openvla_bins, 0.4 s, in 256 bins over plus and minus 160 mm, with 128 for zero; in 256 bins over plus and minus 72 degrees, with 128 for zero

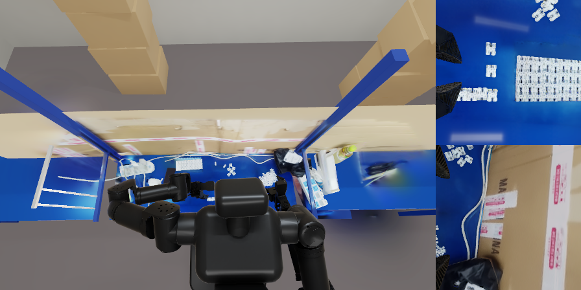R 280 176 1219, -14 -54 83, 98 -16 6, 95. L -67 292 1319, 35 31 88, 6 94 -35, 27. Camera 1390, -1 -34 -94

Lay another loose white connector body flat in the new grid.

128 128 128 128 128 128 255 186 67 151 128 125 120 76
